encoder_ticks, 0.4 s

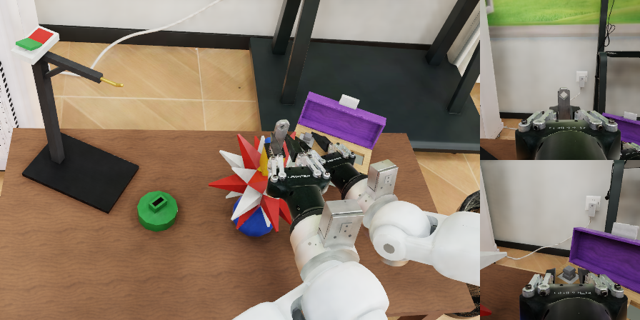R joints -22 45 -57 86 65 17 28, 636 -152 352, 92 27 -28, 28 -96 1, 37. L joints 54 -79 31 -114 -25 23 -73, 489 -27 533, 98 5 -17, 5 -100 1, 20. Camera 3 199 1130, 58 -21 -79, -13 -98 16
1798,2558,1402,3023,2787,2238,2372,37,2662,1144,2405,754,1761,2307,1214,20

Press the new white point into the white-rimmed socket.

1798,2558,1402,3022,2787,2238,2372,31,2664,1145,2404,755,1757,2311,1214,0
